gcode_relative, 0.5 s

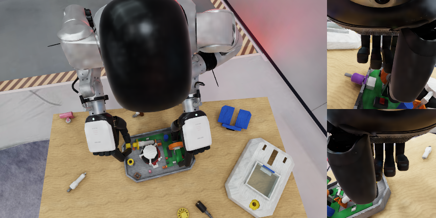R 129 -104 230, 3 50 -87, 100 -7 0, 14, tips 4 98 210, -9 157 198, -14 78 131, -32 80 122, -51 87 115. L 164 60 225, 11 -64 -76, -99 -9 -6, 68, tips -51 -72 187, -71 -195 182, -50 -79 119, -66 -79 108, -83 -84 96. Camera 295 -6 895, -39 5 -92, 13 99 0

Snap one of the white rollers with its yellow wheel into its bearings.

T1 G91 G1 X-0.6 Y3.3 Z-1.1 A0.0 B0.0 C0.0 S0.0
T2 G91 G1 X0.0 Y0.0 Z0.0 A0.0 B0.0 C0.0 S43.5
